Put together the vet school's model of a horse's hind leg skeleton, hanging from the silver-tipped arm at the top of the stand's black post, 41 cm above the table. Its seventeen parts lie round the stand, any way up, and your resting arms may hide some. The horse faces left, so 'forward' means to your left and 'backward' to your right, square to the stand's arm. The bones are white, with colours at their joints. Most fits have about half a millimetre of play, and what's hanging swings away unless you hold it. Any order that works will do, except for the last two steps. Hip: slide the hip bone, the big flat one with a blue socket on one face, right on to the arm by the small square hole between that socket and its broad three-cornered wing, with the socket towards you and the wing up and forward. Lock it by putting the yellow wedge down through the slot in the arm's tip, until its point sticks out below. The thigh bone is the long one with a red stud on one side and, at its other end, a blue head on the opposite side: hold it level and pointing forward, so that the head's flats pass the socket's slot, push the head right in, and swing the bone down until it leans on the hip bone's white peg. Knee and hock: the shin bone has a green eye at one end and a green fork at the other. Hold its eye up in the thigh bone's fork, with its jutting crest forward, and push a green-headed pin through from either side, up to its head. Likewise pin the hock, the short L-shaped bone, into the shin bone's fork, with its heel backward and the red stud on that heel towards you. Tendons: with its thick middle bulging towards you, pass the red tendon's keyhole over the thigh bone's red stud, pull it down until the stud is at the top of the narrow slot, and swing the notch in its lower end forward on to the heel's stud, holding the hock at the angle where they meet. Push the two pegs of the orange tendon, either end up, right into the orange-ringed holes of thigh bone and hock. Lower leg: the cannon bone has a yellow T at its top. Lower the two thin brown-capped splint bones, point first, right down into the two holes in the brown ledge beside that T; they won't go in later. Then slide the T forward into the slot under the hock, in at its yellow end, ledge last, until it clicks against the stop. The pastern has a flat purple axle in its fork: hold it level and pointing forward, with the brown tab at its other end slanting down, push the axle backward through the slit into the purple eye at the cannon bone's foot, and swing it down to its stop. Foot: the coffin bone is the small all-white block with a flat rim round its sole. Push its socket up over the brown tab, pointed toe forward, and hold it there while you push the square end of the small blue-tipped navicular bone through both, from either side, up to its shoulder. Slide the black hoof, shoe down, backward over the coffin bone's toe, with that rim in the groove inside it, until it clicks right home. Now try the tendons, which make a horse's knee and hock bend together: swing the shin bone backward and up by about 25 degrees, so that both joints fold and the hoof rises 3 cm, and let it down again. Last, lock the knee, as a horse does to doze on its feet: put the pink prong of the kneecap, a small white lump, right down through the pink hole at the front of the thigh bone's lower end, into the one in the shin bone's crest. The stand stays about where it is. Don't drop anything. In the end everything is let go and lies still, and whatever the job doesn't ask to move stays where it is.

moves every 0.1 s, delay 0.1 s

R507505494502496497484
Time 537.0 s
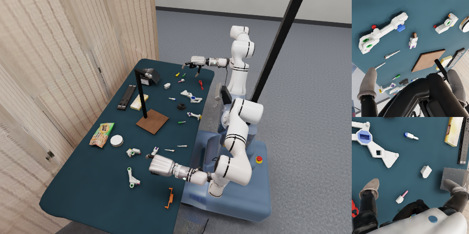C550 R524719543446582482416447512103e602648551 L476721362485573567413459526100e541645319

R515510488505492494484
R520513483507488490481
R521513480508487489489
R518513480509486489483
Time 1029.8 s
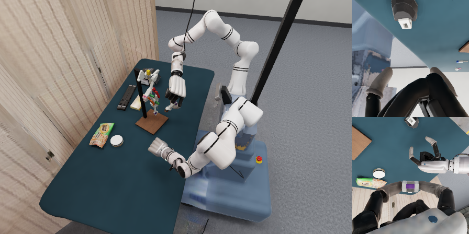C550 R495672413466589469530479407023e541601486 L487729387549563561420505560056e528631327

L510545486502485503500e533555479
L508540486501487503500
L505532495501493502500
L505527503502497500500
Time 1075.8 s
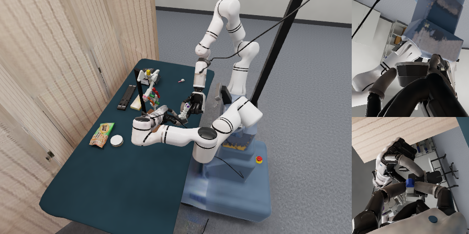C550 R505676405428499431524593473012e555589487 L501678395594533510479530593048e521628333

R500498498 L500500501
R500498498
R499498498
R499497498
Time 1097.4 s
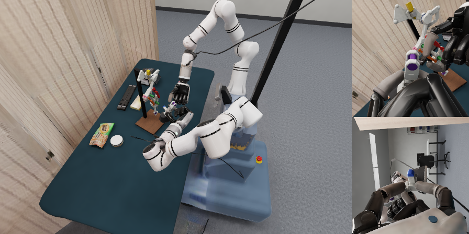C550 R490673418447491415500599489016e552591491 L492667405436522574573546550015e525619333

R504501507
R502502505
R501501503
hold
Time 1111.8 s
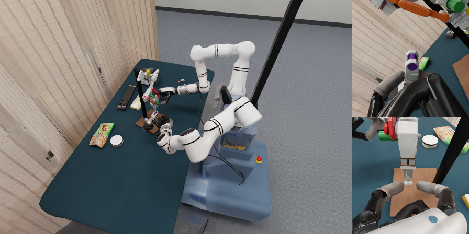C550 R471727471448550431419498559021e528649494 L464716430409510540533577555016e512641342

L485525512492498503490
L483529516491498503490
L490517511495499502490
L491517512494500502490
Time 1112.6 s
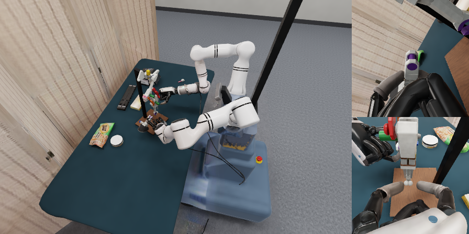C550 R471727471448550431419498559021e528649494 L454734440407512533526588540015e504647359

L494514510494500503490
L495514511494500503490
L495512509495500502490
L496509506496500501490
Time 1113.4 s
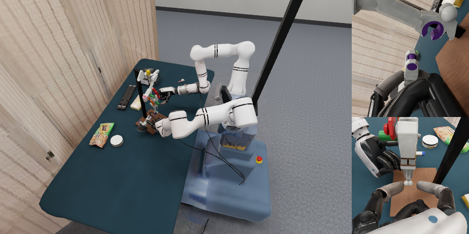C550 R471727471448550431419498559021e528649494 L452741446406512532522593530015e501649370

L504499506
L503499506
L502499504
L501499502
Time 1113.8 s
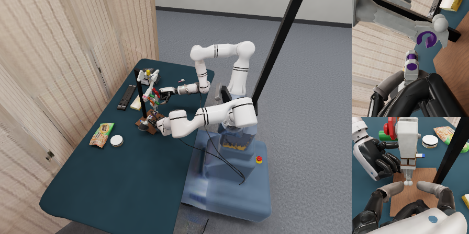C550 R471727471448550431419498559021e528649494 L454741448406512532522593530015e501649371

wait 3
R501500499
R501500498
R494506491
R490512485
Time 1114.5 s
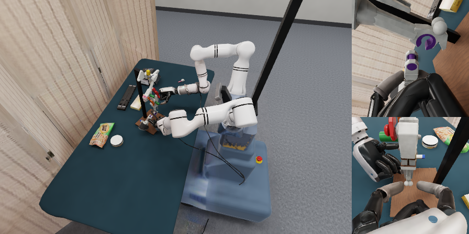C550 R471727470448550431420498559021e528650493 L454741448406512532522593530015e501649371

R492511485
R494509488
R494508490
R495508490
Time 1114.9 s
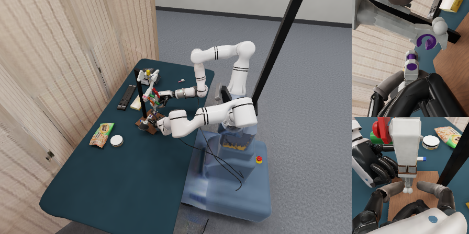C550 R467731465448550431420498559021e528652490 L454741448406512532522593530015e501649371

R496507492
R498504494
R498504495
R497504495
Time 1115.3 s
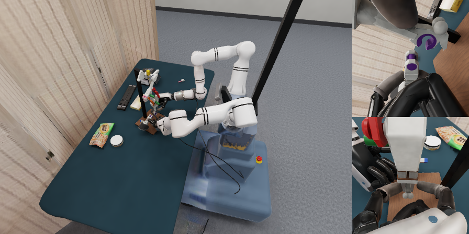C550 R465733463448550431420498559021e528654488 L454741448406512532522593530015e501649371

R497505494
R498504495
R500503497500500499475e500499494
R501501499500500499475
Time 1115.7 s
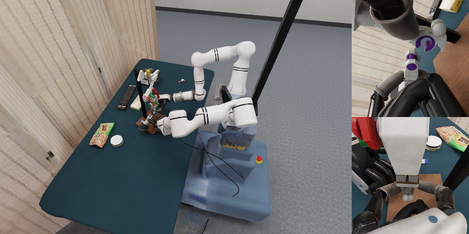C550 R464734461448550431420498559017e529655487 L454741448406512532522593530015e501649371

R501501500500500500492
R501501500500500500492
R500501500500500500492
R501502501
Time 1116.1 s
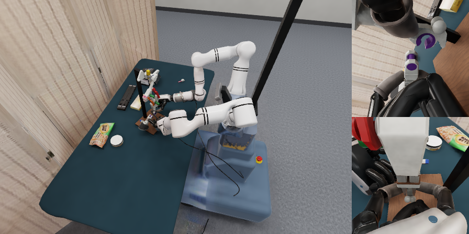C550 R464734461448550431420499559014e529655486 L454741448406512532522593530015e501649371

R502502502
R502502502
R502502501
R501502500
R501502500
R501502500
R501502500
R501502500
R501502500
R501502500
R501502500
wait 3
L502500503500501501490
L504500506500503502490
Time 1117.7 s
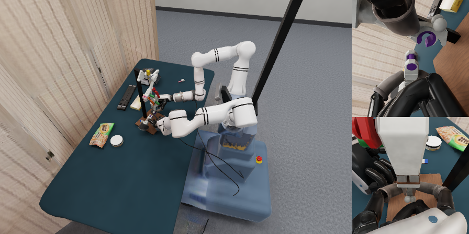C550 R464734461448550431420498559014e529655486 L454741448406512532522593530015e501649371

L506501508500503502490
L506501508500502502490
L505501507
L505501505
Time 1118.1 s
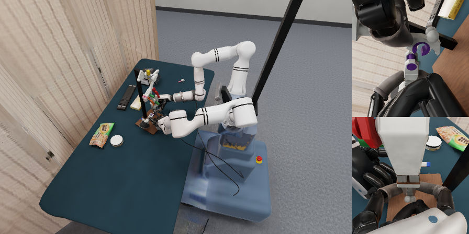C550 R464734461448550431420498559014e529655486 L455740451407509535520593529015e501650372

L504501504
L504501504
L503501504499501500490
L504500504498500501490
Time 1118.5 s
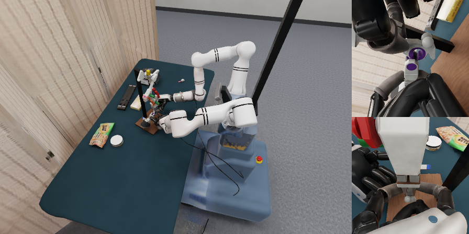C550 R464734461448550431420498559014e529655486 L457741453407509535520594529015e501650373

L503498503494500504490
L502497502491500507490
L502496502489500508490
L502496503489500508490
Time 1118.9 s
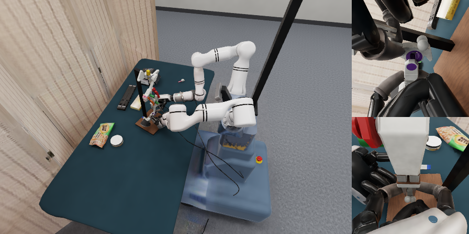C550 R464734461448550431420498559014e529655486 L457740453406506534513597520015e501645379

L503495504487501510490
L504494505486501511490
L504496505491501507490
L504498505497501502490
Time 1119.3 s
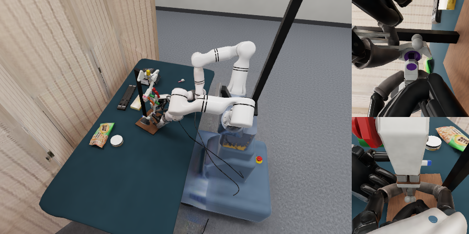C550 R464734462448550431420498559014e529655486 L457738453405499532500600503015e502639391

L504499505
L504500505
L504500505
L504500505
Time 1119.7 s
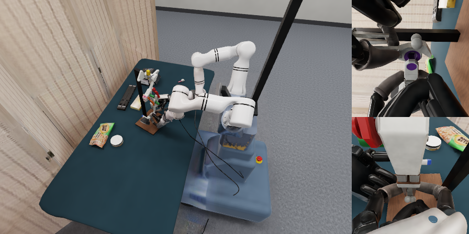C550 R464734462448550431420498560014e529655486 L457738453405499532499600501015e502638394

L503500505
L503500504
R501501499 L503500504
R501501499 L503500504
R501501499 L503500504
R501501499 L503500503
R501501498 L503500503
R501502498 L502500503
R500502498 L502500503
R500501499
hold
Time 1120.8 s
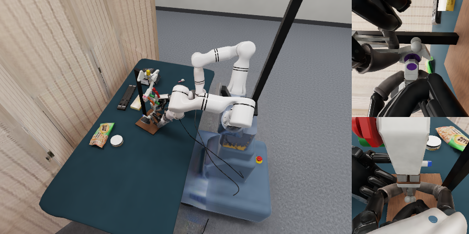C550 R464734462448550431420498560014e529655486 L458738454406499533500600502015e502638394

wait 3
L503500502500499500490
R501501499 L506500505500497500490
R500501498 L504501504502500498490
L503502503505504497490
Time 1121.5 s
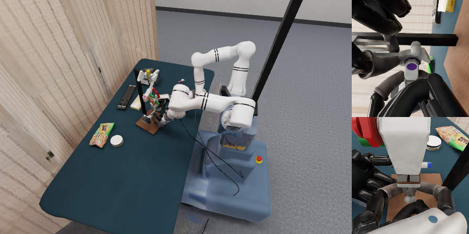C550 R464734462448550431420498560014e529655486 L459738455405499531500600502015e503638395

R500501498 L502501502500505499490
R500501498 L501500501494505501490
R500501497 L503499501495500503490
R500501497 L504500500499494504490
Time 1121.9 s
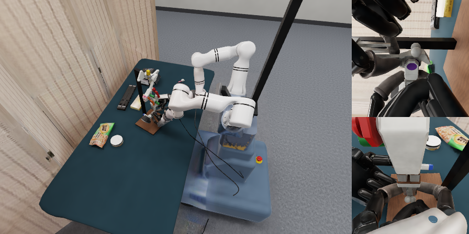C550 R464734462447550431420498560014e529655486 L459738456407500536500600500015e503637395

R500501497 L504502500502495498490
R500501497 L504503501503498491490
R500501497 L503502502504503495490
R500500497 L502501502505508503490
